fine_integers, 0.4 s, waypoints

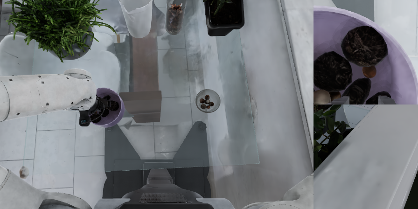R 563 -500 409, 72 41 -56, 50 -87 1, 79. L 316 262 99, 0 16 -99, 0 99 16, 20. Camera 157 12 855, 22 0 -97, 0 -100 0
56319,-49999,40869,-24953,-6750,-13306,7949,31598,26233,9915,-61,31276,2468,2009

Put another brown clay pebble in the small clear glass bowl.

56319,-50000,40869,-24953,-6750,-13306,7960,31515,27863,2414,-29,31316,2462,1980
